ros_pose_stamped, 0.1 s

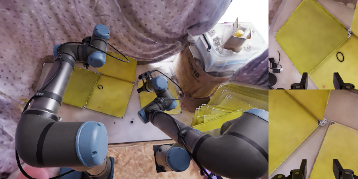R 473 -154 216, 36 16 -92, 40 -92 0, 46. L 586 193 363, 5 39 -92, 42 -84 -33, 45. Camera 64 -7 1098, 41 -8 -91, -9 -99 5
right_pose: {position: {x: 0.4730, y: -0.1543, z: 0.2158}, orientation: {x: -0.959, y: -0.199, z: -0.198, w: 0.040}}
right_gripper: {position: 0.0463}
left_pose: {position: {x: 0.5859, y: 0.1926, z: 0.3634}, orientation: {x: -0.957, y: -0.208, z: -0.067, w: 0.189}}
left_gripper: {position: 0.0454}

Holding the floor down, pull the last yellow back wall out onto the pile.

right_pose: {position: {x: 0.4730, y: -0.1543, z: 0.2158}, orientation: {x: -0.959, y: -0.199, z: -0.197, w: 0.039}}
right_gripper: {position: 0.0462}
left_pose: {position: {x: 0.5935, y: 0.1834, z: 0.4010}, orientation: {x: -0.947, y: -0.273, z: -0.057, w: 0.158}}
left_gripper: {position: 0.0455}
